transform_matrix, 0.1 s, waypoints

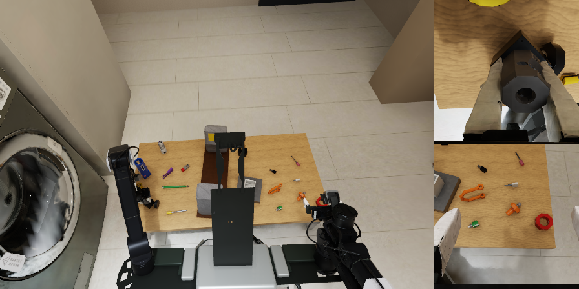R 142 -333 544, 87 -1 -50, 4 -100 8, 101. L 258 408 314, 8 -18 -98, 22 -96 19, 33. Camera -189 39 1439, 56 1 -83, -3 -100 -3
right matrix: 0.497 0.042 0.867 0.142 0.094 -0.996 -0.006 -0.333 0.863 0.085 -0.498 0.544; gripper: 0.101
left matrix: 0.973 0.217 0.078 0.258 0.228 -0.956 -0.182 0.408 0.035 0.195 -0.980 0.314; gripper: 0.033

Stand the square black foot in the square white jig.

left matrix: 0.971 0.215 0.101 0.262 0.231 -0.957 -0.175 0.410 0.059 0.194 -0.979 0.335; gripper: 0.000
